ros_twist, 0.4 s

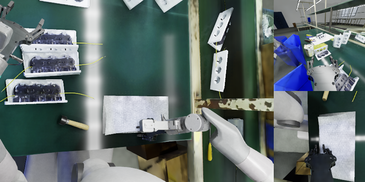R 193 -154 24, -26 37 -89, 96 17 -21, 25. L 465 311 223, 93 -29 -23, -30 -96 0, 70. Camera 257 251 851, 10 -40 -91, 14 -90 41

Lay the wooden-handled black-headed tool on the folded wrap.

right_twist: {linear: {x: 0.000, y: 0.001, z: 0.064}, angular: {x: 0.00, y: 0.00, z: 0.00}}
right_gripper: {position: 0.027}
left_twist: {linear: {x: 0.000, y: 0.000, z: 0.000}, angular: {x: 0.00, y: 0.00, z: 0.00}}
left_gripper: {position: 0.070}
